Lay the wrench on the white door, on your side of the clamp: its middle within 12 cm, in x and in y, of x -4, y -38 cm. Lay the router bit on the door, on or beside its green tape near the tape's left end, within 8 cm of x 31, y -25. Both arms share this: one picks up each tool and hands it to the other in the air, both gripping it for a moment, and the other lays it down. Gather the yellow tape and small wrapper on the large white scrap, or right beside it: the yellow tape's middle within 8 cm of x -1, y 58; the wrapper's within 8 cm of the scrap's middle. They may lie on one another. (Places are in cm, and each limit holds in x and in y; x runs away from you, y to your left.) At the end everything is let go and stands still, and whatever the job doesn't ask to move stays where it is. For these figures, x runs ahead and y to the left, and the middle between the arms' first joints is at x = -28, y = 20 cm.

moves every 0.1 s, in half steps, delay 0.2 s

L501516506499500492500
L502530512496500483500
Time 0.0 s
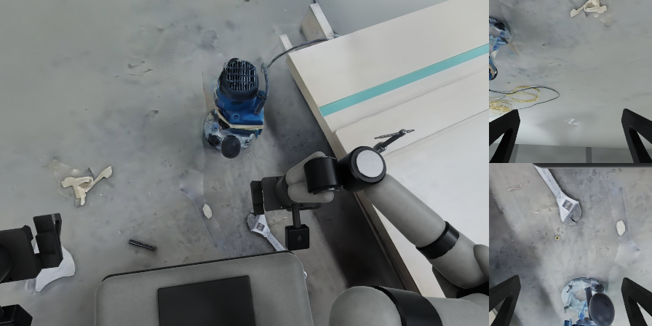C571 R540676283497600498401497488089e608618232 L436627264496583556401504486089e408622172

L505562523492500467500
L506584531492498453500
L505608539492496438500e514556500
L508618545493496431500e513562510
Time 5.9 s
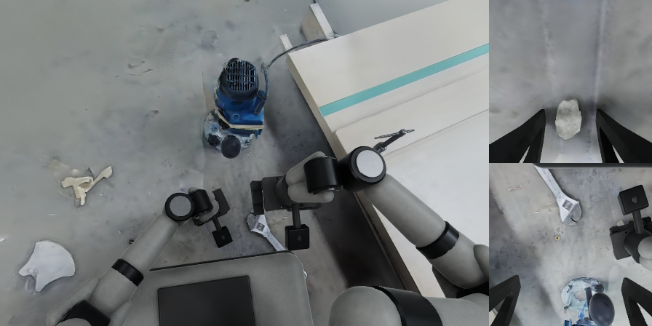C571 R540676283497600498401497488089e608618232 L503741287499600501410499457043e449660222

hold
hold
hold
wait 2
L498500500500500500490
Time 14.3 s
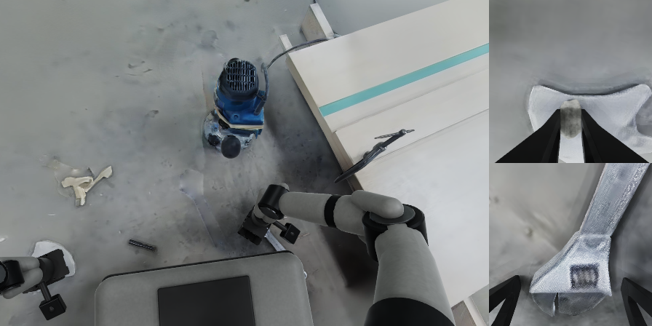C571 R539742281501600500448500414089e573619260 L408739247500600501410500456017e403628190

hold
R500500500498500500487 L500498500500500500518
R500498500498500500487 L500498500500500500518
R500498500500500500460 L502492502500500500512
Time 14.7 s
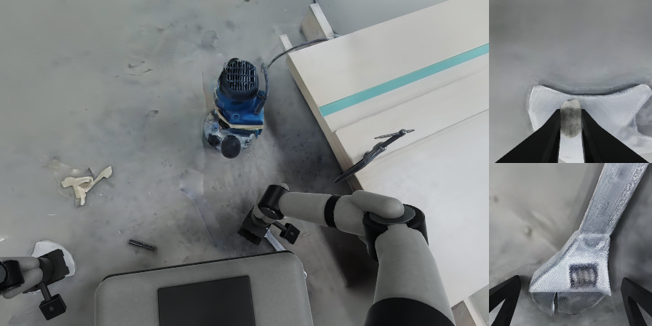C571 R539742281501600500448500414083e573619260 L408739247500600501410500457022e403627190

R500498500500500500460 L502484502
R498496502498500500460e485488510 L505468507
R495496505498498500460e480486512 L506458513
R474492527502492500460 L516446532502496502500
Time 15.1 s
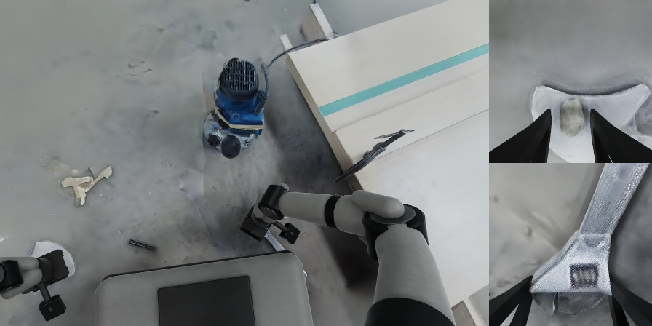C571 R539742279501600499449500414064e572619261 L409737247501600500410501457033e402625191

R458492541502488502490 L526440548501492504500
R439494553502480502490 L547440571502490502500
R428494557502476500490 L557444586504488503500
R416494541502474500490e411502519 L576452595504486499500
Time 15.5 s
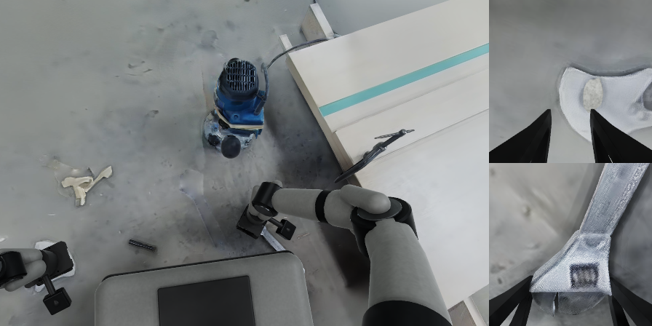C571 R532741286501600499458499409064e563619263 L415725256498600499413498451033e401622194

R407494518500474502490e411500515 L587456592503486496500e528570518
R405494498500476502490 L573458586504486497500e529564522
R407494490500478502490 L565460577504488497500
R433496485500482500490 L543472554502492498500
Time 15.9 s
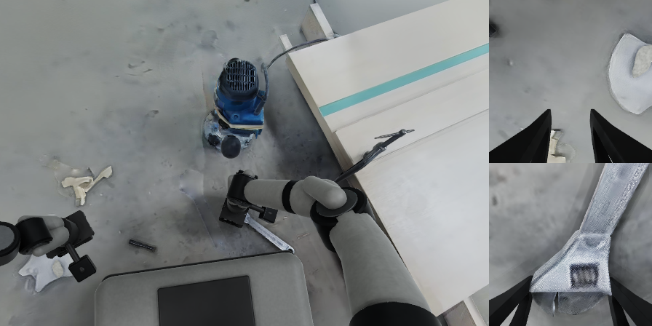C571 R517741290501600500471500404064e551620266 L428718270499600499417499444033e404628196

R461500491500488500490e456494500 L531480540502494498500
R489502494e472492500 L509490521
R495496505 L505496509
R497494510
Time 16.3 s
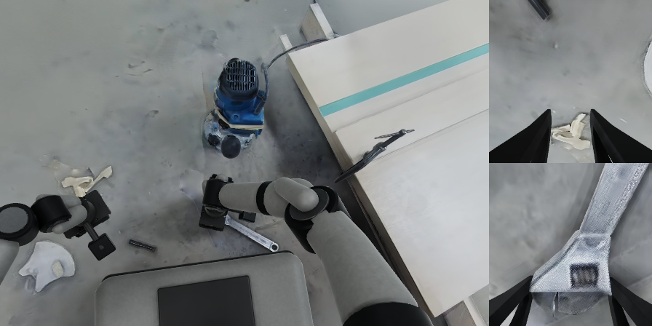C571 R508741286501600499481499402064e543620266 L434714278499600501419500442033e407634200

R499494510
R499494510
R499494510
R499496508
R501498504
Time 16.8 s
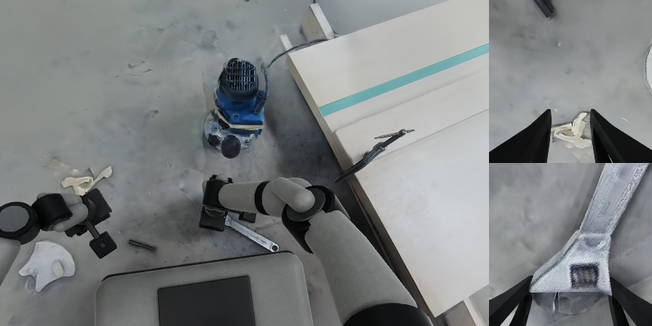C571 R508741286500600499481499402064e542620266 L434714278499600500419500441033e407634200

hold
hold
hold
hold
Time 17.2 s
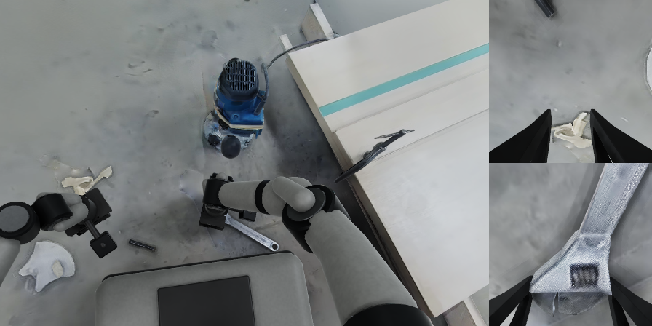C571 R508741287501600500481500402064e542619266 L434714278500600501419500441033e407634200

R500500500500500500516
R500500500500500500516
R500500500500500500515
hold
R501502496
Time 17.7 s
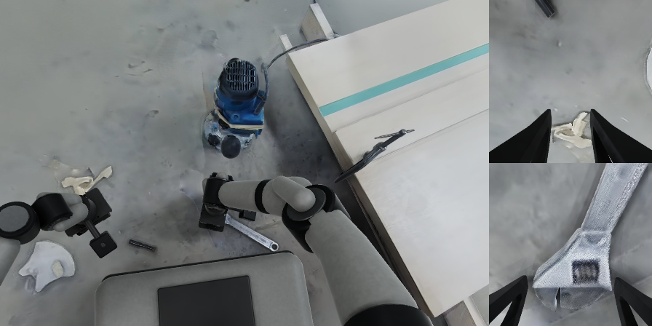C571 R508740288501600500481500402078e542619266 L434714278500600501419500441033e407634200

R501502496
hold
R500492498 L516500502500498500500
R500482500 L531502506500496500500
R508452503 L571502515500492498500
R517430506 L600498525502488498500
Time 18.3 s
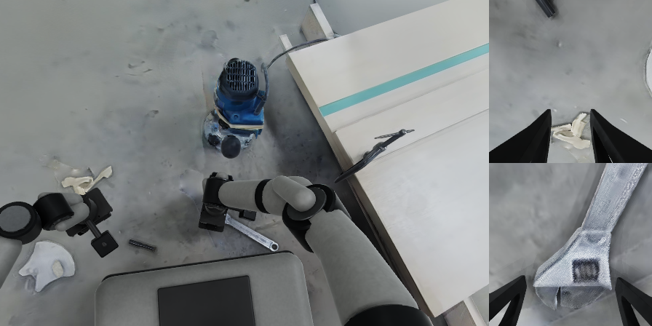C571 R508739287500600499481499402079e544616267 L436715278500600499421499439033e409637201

R538402515 L629496533504484499500
R554386519 L640498538504482499500
R574380520504510499500 L651500534504482497500
R585382517504518501500 L649500530504480497500
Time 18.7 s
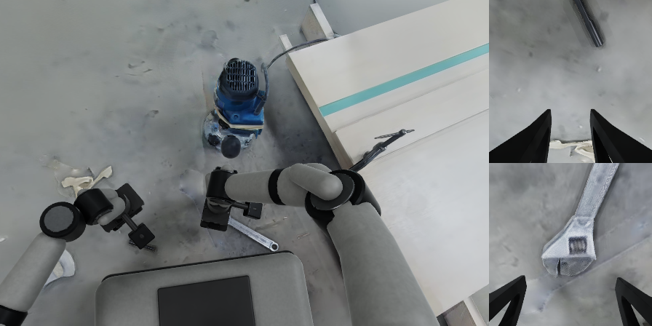C571 R511721287499600498482498402079e552602268 L459717282499600499429498430033e419648204

R593396510505534507500 L645506515502480498508e580546533
R592406504509548511500 L645516501500480498508e581536531
R593418496510562513500 L640520490502482500508
R594422492510568513500 L638518492504480501505
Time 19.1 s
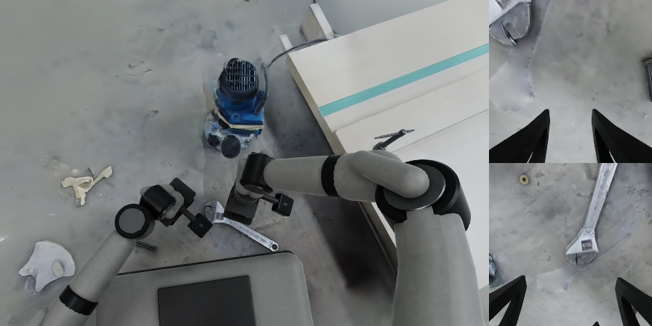C571 R527700288495600502461499408079e568583262 L489719284500600499439499421040e437659209

R596426492512570514500e610448399 L636530481500482498500
R594426492515572512500e602454384 L624538478499484496500
R590426492517572512500 L588542489500486498500e567510511
R590424492519572511500 L565542494502490498500e549504512
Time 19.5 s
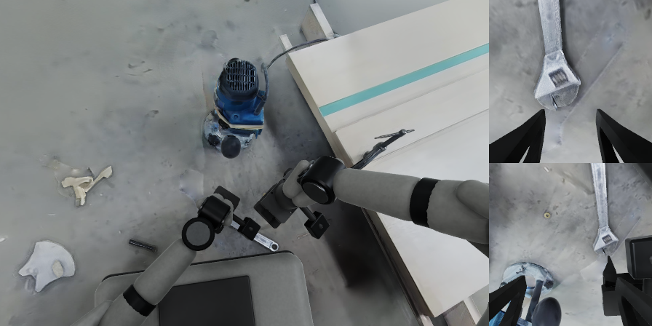C571 R545686285489599513423500436079e587571244 L514725281499600499449498414044e454664212

R584432493519564507500 L528536502
R574440491516558504500 L511526508
R549456494512540504500 L501516504
R533468496510526503500 L498508500
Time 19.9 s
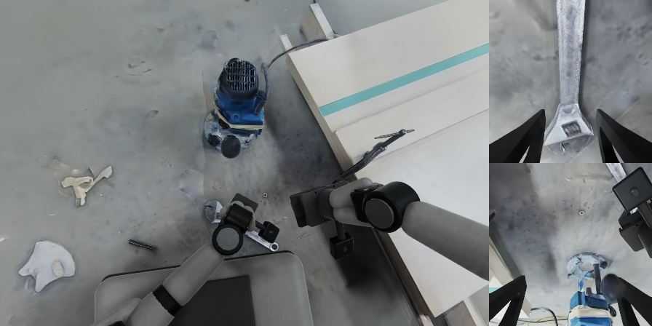C571 R561673284494596528403501476079e598564223 L523732280500600499453499412044e462665213

R517486496504514501500 L497502504
R503496496 L497502504e493498505
Re507506495 L497502504e493498505
Re506506497 L495500505
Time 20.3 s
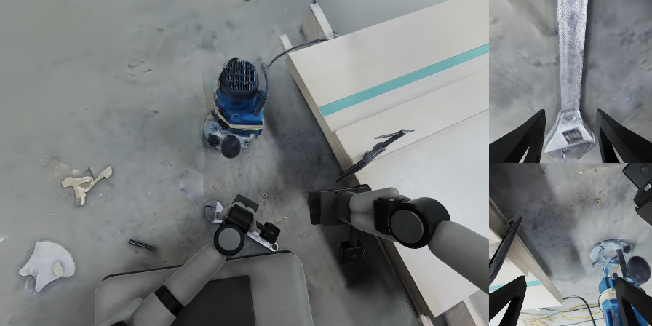C571 R566669284496594533401501487079e601563213 L523733279500600499453499412044e463665213

R501504496
R505506493
hold
hold
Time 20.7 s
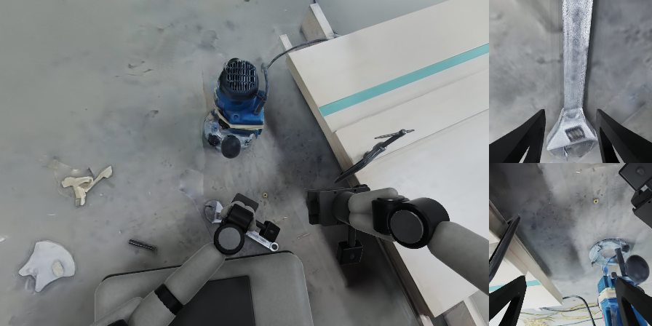C571 R565669283496594533401500487079e601564213 L523733280500600500453500412044e462665214

hold
hold
hold
hold
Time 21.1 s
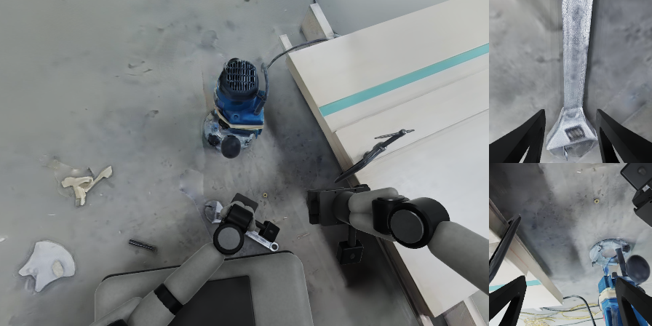C571 R565668284496594533401500488079e601564213 L523733280500600500453500412044e462665214

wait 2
L500508498
L501514496500502500500
L499526492500504500500
L501532490
L499532492
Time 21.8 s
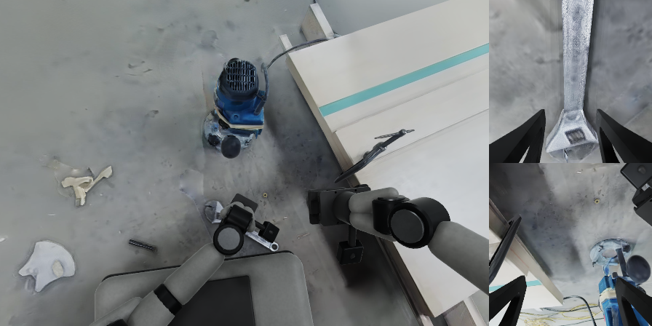C571 R565669284496594533401500488079e601564213 L523735280500600501453501412044e462665214

L503526492
L500516498e499496510
L504506503e498496512
L501500506500502500460
